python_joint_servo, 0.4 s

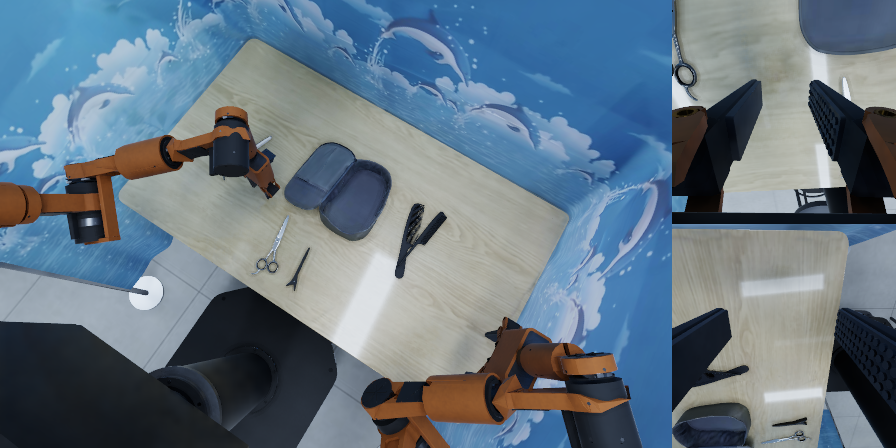R joints 132 -98 -60 -108 -41 138 40, 366 -402 208, -4 0 -100, -100 0 4, 72. L joints -114 -95 141 -91 -16 111 -48, 444 165 85, -1 2 -100, -11 -99 -2, 36. Camera 260 -154 996, 22 13 -97, 54 -84 0
right.servo_j([2.305, -1.711, -1.047, -1.887, -0.718, 2.414, 0.693])
right.gripper.move(0.072)
left.servo_j([-1.987, -1.661, 2.454, -1.586, -0.271, 1.931, -0.836])
left.gripper.move(0.036)

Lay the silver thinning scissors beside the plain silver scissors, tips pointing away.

left.servo_j([-2.074, -1.576, 2.307, -1.442, -0.325, 1.836, -0.474])
left.gripper.move(0.038)
